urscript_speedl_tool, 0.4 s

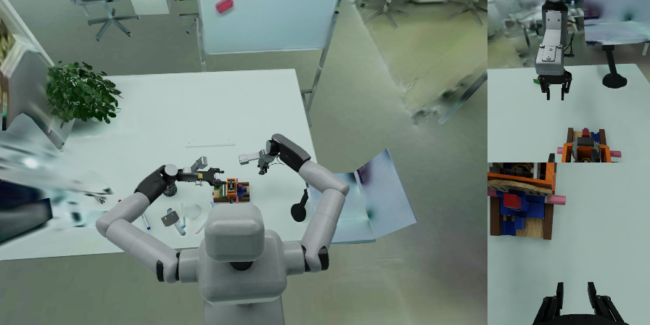R 85 1239 704, -20 98 10, -12 -12 99, 33. L -107 1181 626, 86 47 19, 18 8 -98, 52. Camera 1345, 0 86 52, 100 0 0

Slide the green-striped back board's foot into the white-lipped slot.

speedl(in_tool([-0.155, 0.051, 0.008, -0.06, -0.46, -0.86]), a=5) # right
rq_move(135) # right
speedl(in_tool([0.148, -0.125, -0.014, 0.90, 0.17, 0.05]), a=5) # left
rq_move(190) # left
